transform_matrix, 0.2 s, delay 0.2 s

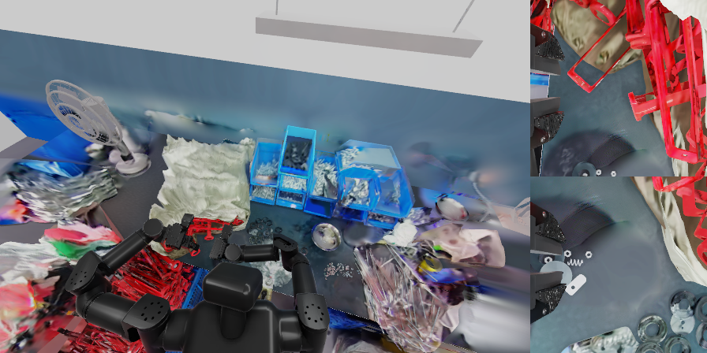R 383 117 55, 28 -7 -96, -26 -97 0, 20. L 378 308 139, 17 -3 -99, -17 -99 0, 26. Camera -48 -65 1234, 66 -2 -75, 1 -100 3
right matrix: 0.926 -0.259 0.275 0.383 -0.249 -0.966 -0.070 0.117 0.284 -0.004 -0.959 0.055; gripper: 0.020
left matrix: 0.972 -0.167 0.165 0.378 -0.164 -0.986 -0.031 0.308 0.168 0.003 -0.986 0.139; gripper: 0.026

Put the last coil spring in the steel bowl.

right matrix: 0.923 -0.266 0.280 0.389 -0.253 -0.964 -0.082 0.116 0.291 0.005 -0.957 0.048; gripper: 0.021
left matrix: 0.972 -0.166 0.165 0.378 -0.163 -0.986 -0.031 0.308 0.168 0.003 -0.986 0.139
